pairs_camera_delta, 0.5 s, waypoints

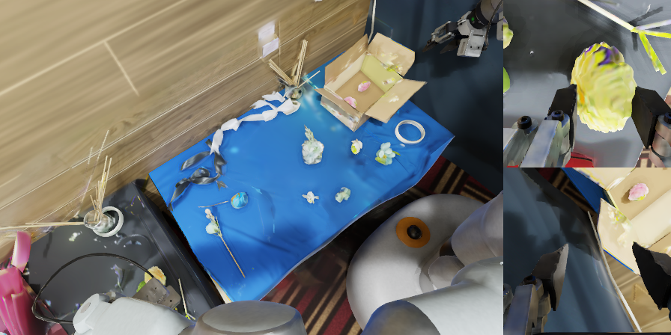R 534 -344 876, -13 11 98, -99 -5 -13, 54. L -220 391 771, 7 43 90, 72 60 -35, 36. Camera 897, -6 -44 -90

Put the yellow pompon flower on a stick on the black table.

R: rotation rx=+0.0 ry=-0.1 rz=+0.0 grip=-1 | L: position x=+0 y=+2 z=+2 rotation rx=-0.2 ry=-0.2 rz=+0.3 grip=+22
